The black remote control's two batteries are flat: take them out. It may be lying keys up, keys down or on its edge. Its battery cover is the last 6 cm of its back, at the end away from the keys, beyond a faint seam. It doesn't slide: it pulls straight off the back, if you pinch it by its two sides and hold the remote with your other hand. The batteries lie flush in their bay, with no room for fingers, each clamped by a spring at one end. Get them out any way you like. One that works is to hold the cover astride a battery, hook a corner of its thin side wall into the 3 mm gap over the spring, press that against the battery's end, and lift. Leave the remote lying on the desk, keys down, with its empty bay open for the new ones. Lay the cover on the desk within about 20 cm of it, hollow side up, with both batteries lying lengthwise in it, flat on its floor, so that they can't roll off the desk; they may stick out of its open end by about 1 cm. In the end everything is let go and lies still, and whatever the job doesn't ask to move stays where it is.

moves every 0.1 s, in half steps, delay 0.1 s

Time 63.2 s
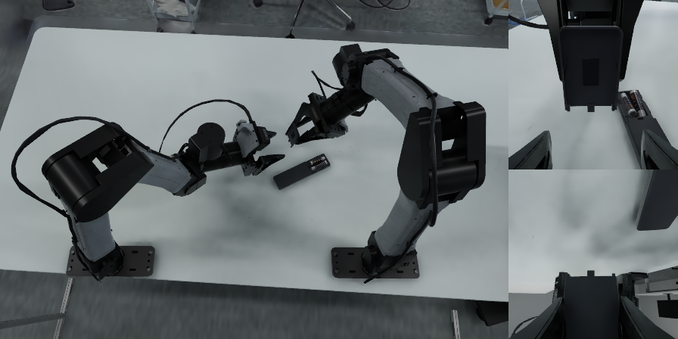C571 R521681337431568477532501405037 L513687333592525530532499405059

R502508502
R502502502 L498504500
L498504500
hold
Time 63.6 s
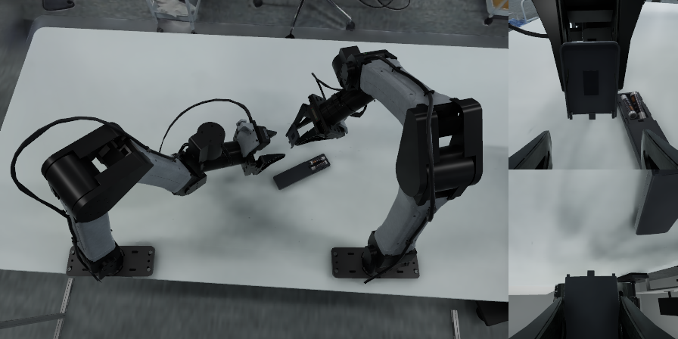C571 R521683337431568476532499405037 L513686333592525530532500405059

hold
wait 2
L511496507
L519490512
L526484516
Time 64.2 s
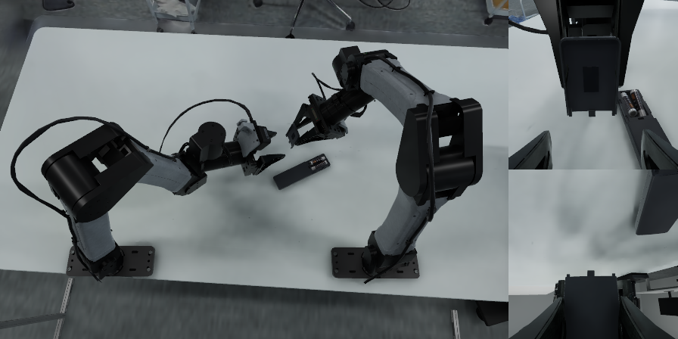C571 R521683337431568476532499405037 L513687333592526530532499405059

L525490510500498498495
L523502506500498500495
L520512504
L520518500
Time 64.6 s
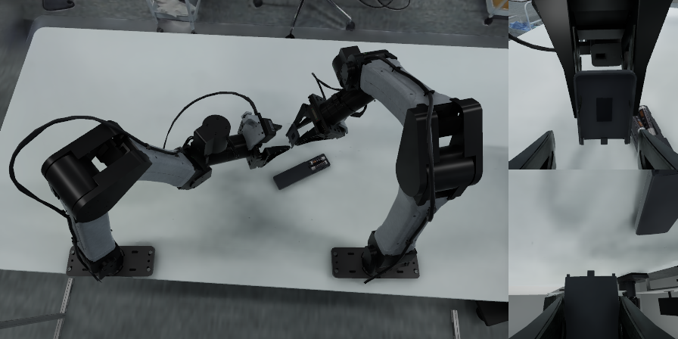C571 R521683337431568476532499405037 L516683337592524532533500406055

L522526498
L524534496494502505500
L520534494494502505500
L513534493494502505500
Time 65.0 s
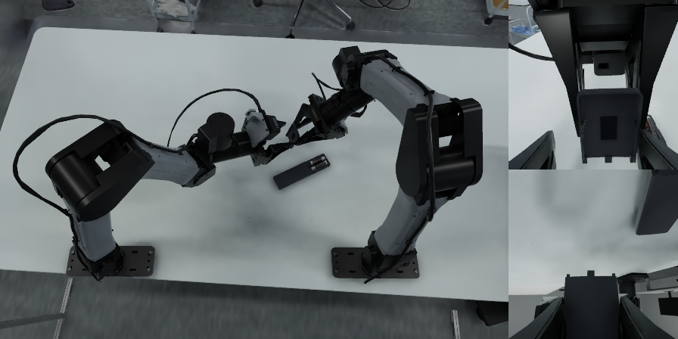C571 R521683337431568476532499405037 L518682338592523532533501406055

L511530493494502505500
L509530491494500505494
L509528491494500505494
L509530491494502505494
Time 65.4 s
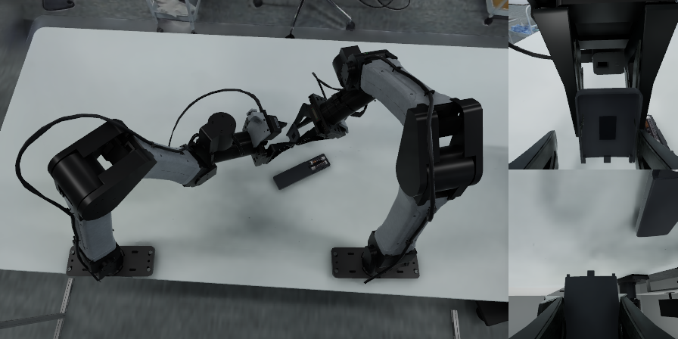C571 R522683338431569477532500405037 L519683338592523532533501406051

R496498500 L505524493
R494496501 L503516494496500502484
R494494501 L504506496498500500485
R494496499 L500502500500500500492
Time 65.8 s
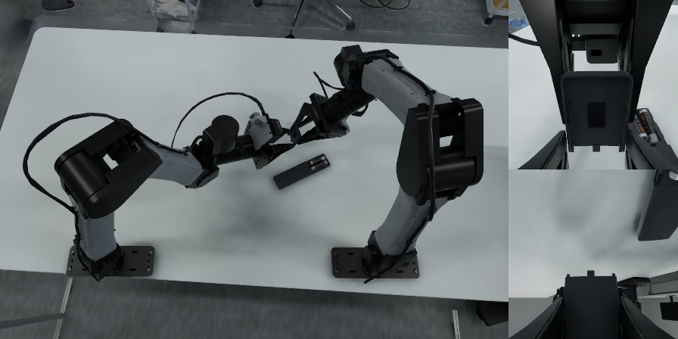C571 R522684338432570478531500405037 L520686337592525531532499405036

R494496497 L498502502
R494496497
R494496497
R494496497
R494496497
R494496497
R496496496
R496496496
R496496496
R496496498
R496496498
R496496498 L498506502500498500519
R496496498 L500512504500498502519
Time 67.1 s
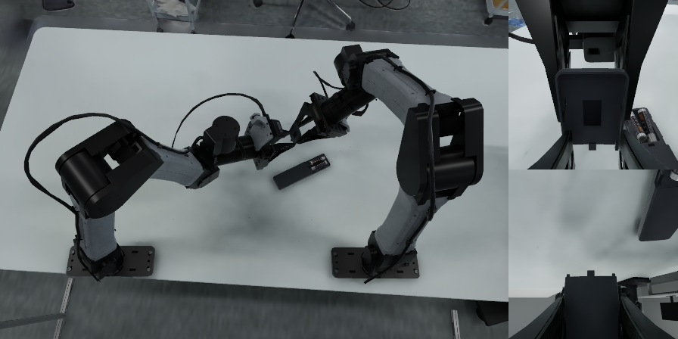C571 R523683339432570478531501405037 L520686336592525531532499405036

R494498497 L498512502500498502510
R504508502
R512512503503500492490 L500492500
R514514503503500490490 L502492500
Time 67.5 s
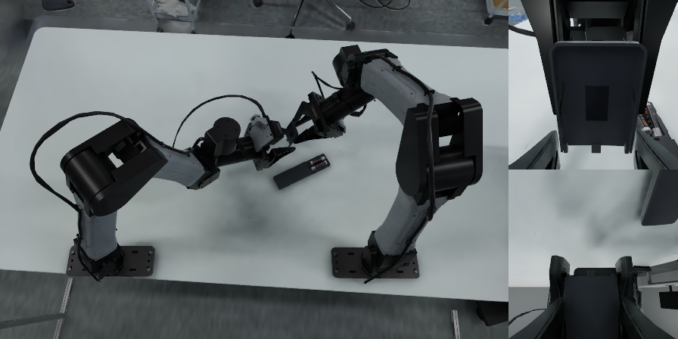C571 R520681338428565477531500405037 L520688337591527532533499406050

R514514503503500490490 L502492498
R512512503503500492490 L502492498
R510510501501500494490 L502492498
R508506499 L502492498
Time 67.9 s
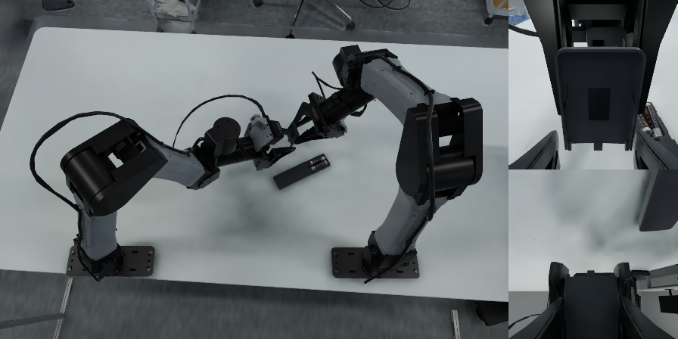C571 R521682338430567477531500405037 L520688337591527532533499406050

R506504499 L502492500
L502494500
L500492500
L500494500
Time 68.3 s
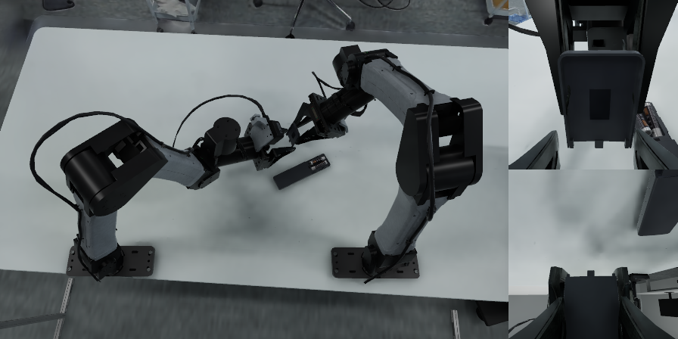C571 R521683338431568477532500405037 L520688337591527532533499406050

L500494500
L500494500
L500494500
L500494500
L500494500
L500494500
L500494500
L500494500
L500496500
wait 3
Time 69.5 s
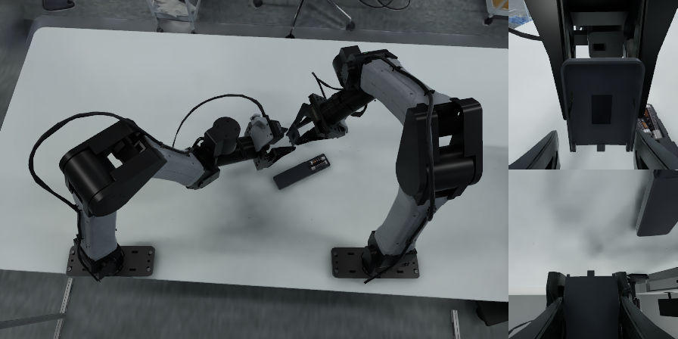C571 R522683338431568477532500405037 L520688337591526532533499406050

L502498498500502498500
L504496498502502496500
L504498498500502496481
L502506496498502500481
L500510498496502500491
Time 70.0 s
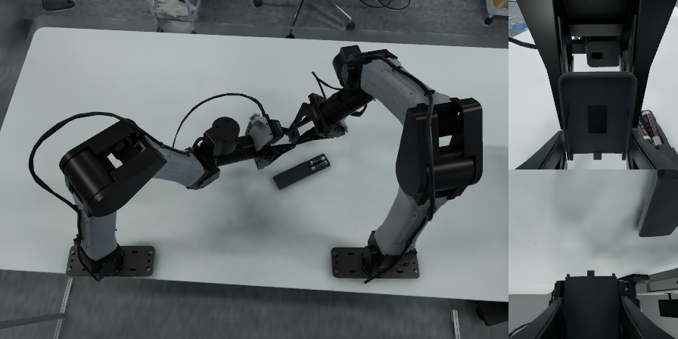C571 R521683338431568477532501405037 L520686337592523532533500406039

L500510498496502500495
L500510498496502500495
L500510498496502500495
L500510498496502500505
L500510498
L500508498
L502510496
L502508496
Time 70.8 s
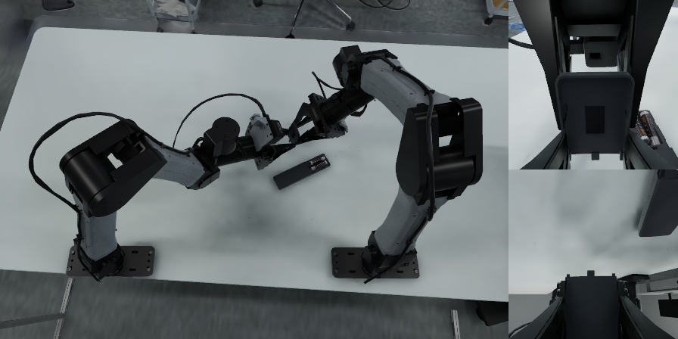C571 R521683338431568477532501405037 L520686337592523532533500405037

L500508498
L500508500
L500508498
L500506498
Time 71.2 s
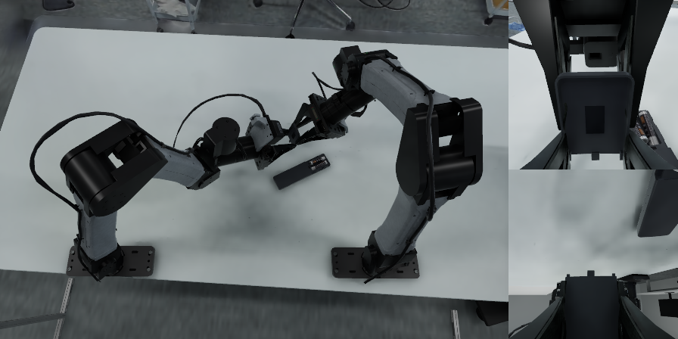C571 R522683338431568477532500405037 L521686337592523531532500405037

L500506498
L500506498
L500506498
L500506498
L500506498
L500506498
L498506498
L498504498
L498504498
L500504498
L498504498
L498504498
L498504498
L500504498
L500504498
L498504498
R498498500500500500523 L498504500
R498498502500500500523
R498498502500500500515
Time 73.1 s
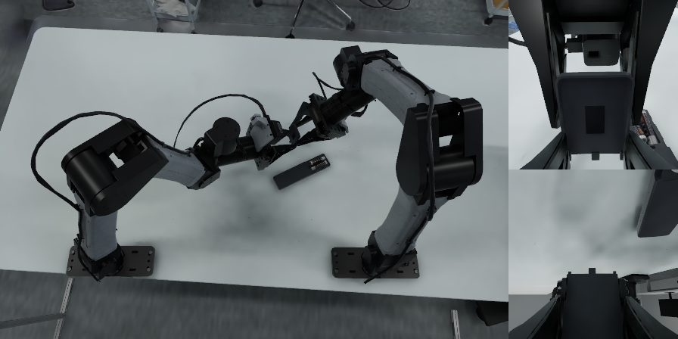C571 R521683338430568477532500405050 L521687336592524530531498405037

R502502502 L498486504506496497500
R504504502 L499484506506496497500
R504504502 L499486508506496497500
R512506505 L495484507506496497500
R521508508 L490484505504496498500
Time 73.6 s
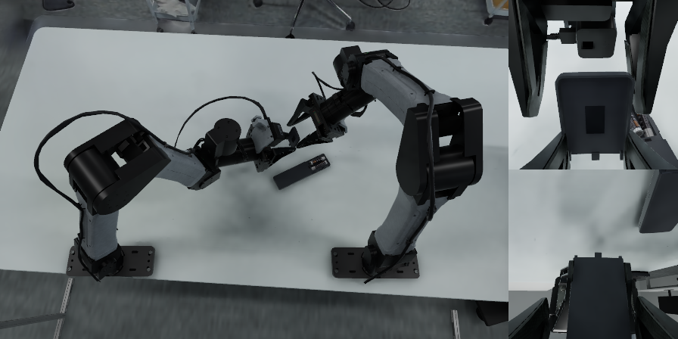C571 R521683338429567477532501405058 L521689335592525528530498405037

R533512511 L480484500
R547516514503500494500 L474476498504496498500
R547520510507498489500 L472478499499492510500
R539518504509496485500 L476482500492488521500
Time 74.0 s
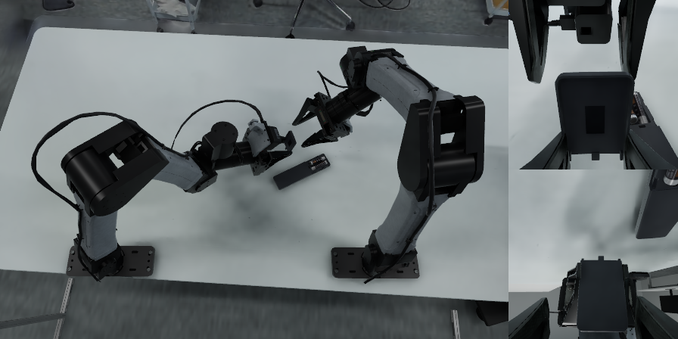C571 R525683339430567477531500405058 L518691333592529528530496405037

R530518495508494481500 L476484502491486529500
R527518491508494479500 L482484504493484531500
R527516487508494477500 L489480507495484529500
R525516484508494477500 L499470508496486526500
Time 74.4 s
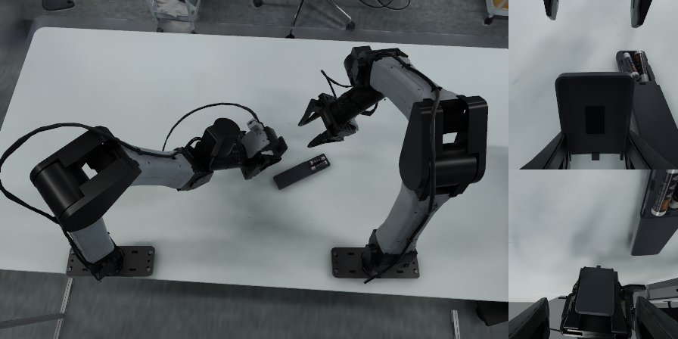C571 R529686339435572478533501405058 L511696331581552528538490408038

R524512482510494477500 L499468510494486527500
R524510482510496477500 L499468510494486527500
R522508480510496477500 L501468510494486527500
R520510478510496477500 L501470508492486527500
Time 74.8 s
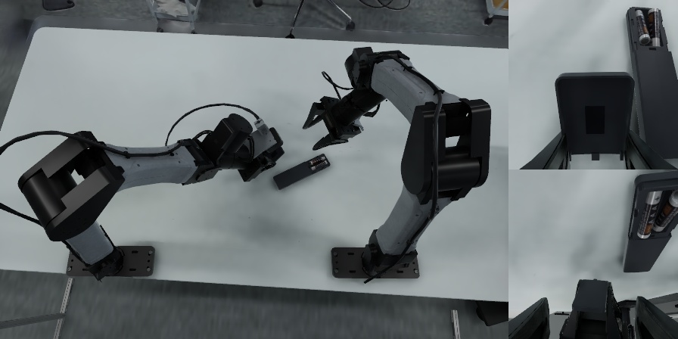C571 R532688339442579480534501406058 L507699328565572524545489411038

R520510476508496475500 L501472508492484527500
R520510476508496475500 L503476510493484529500
R520512478508496475500 L501486508491484531500
R520512480508496475500 L499498506489484533500
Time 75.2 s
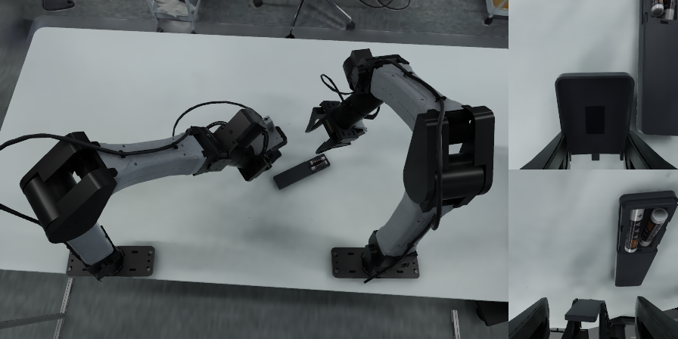C571 R534689337449584482537502407058 L505697326548586519552490415038

R522512478508496475500 L494508503487484535500
R522510478508496475500 L494510503487484533500
R522510478510498475500 L496508504487484533500
R522510482510498475500 L496508502487484533500
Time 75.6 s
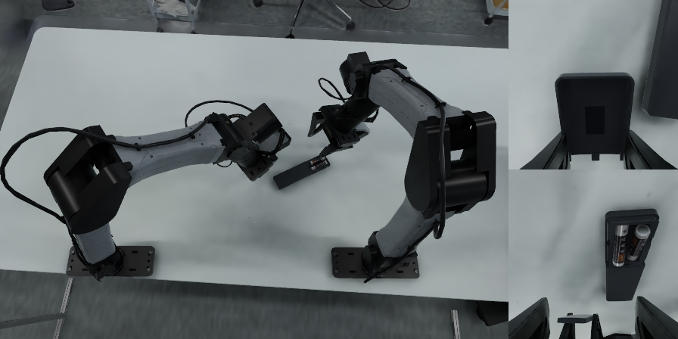C571 R536691335458589484539502408058 L501700324526596510559492420038

R522510480508498475500 L498510502487486535500
R524512482508498475500 L498512500487486535500
R524512480510496475500 L500520504490488527500
R524510480510496475500 L503530506496490518500
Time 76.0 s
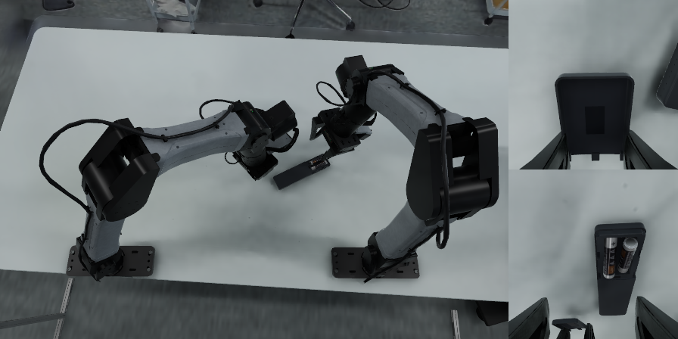C571 R538693333466593486541502409058 L499702322505600500566497425038

R524508482510498475500 L505526506501494510500
R524510482510498475500 L505518506503498506500
R526510482510498475500 L507508505
R526510482510498475500 L504508504
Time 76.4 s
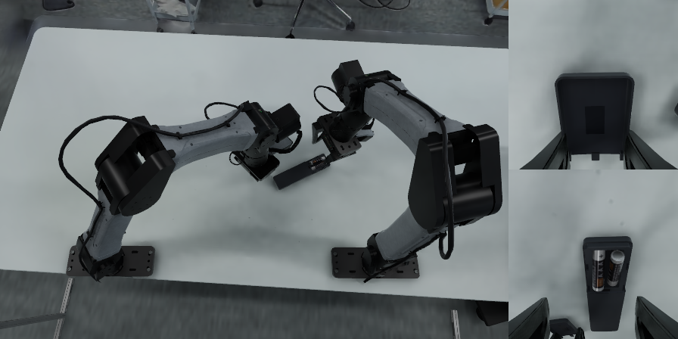C571 R539694331474596489543502410058 L499706322500600497568498427038

R527510483510498475500 L504508504502500504514
R527510483510498475500 L504508504502500504512
R523506486508498479500 L504502504502500504508
R519502488507500483500 L502494504
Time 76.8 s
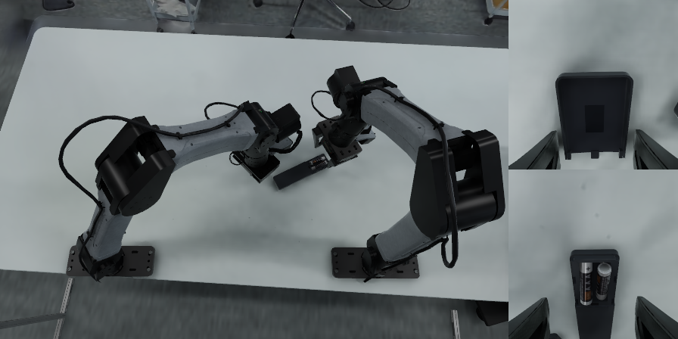C571 R541696330483598492545501411058 L499706322500600497568498427049

R515500493505502489500 L504482504
R511500493505502491500 L507468505
R511500493503500492500 L495454494515500491500
R511500491503500492500 L482446484526500478500
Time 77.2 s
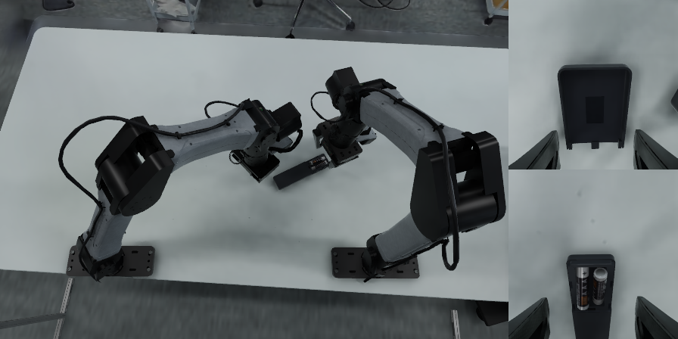C571 R542696330485599493545500411058 L498705322499600496568498427050

R509500493503500494500 L465440467533500471507
R506500495 L458436462537500466507
L452450460537498468507
L446462459535498471500
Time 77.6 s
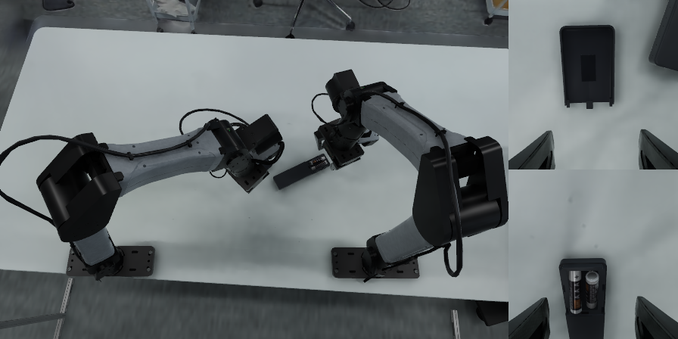C571 R544696329488599494545500411058 L494698317517598513567498426057

L446466459535496471506
L446466461537496470500
L464474477526496482500
L466478483525494484500
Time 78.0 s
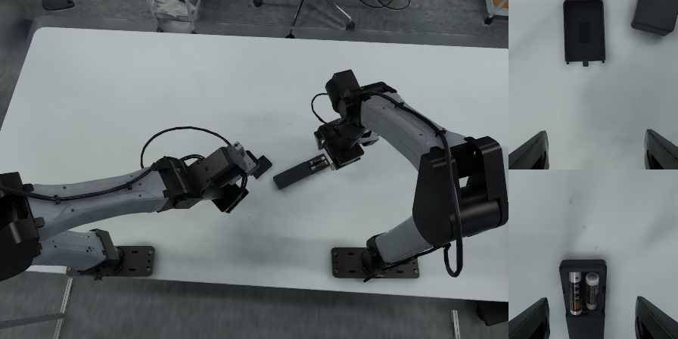C571 R544696329489599495545500411058 L486693309535589529566498425064

L471480487524494482500
L466480479524496482500
L477480492517494486500
L482484496515494491507
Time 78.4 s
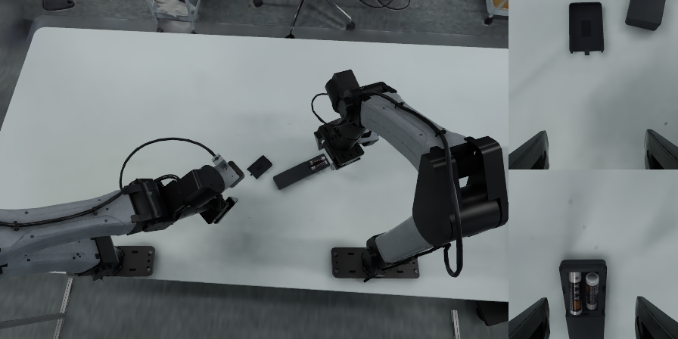C571 R544696329489599495545500411058 L481691305545581539566499425064

L482488496515494491507
L481486492515496489500
L484484495515496491500
L486486495513496491500
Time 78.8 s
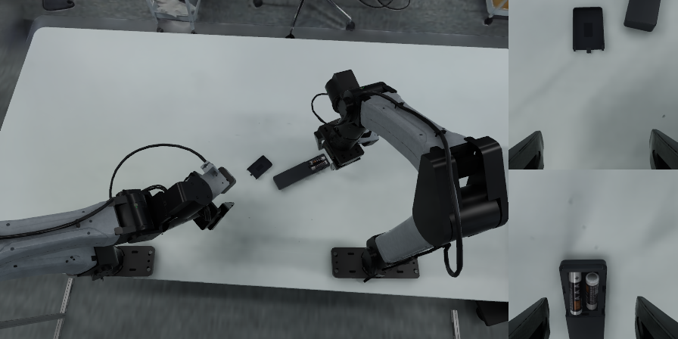C571 R544696329489599495545500411058 L479689303549576543567499426070

L486488495513496491500
L486488495513496491500
L488490499511494493500
L492492505508494497500
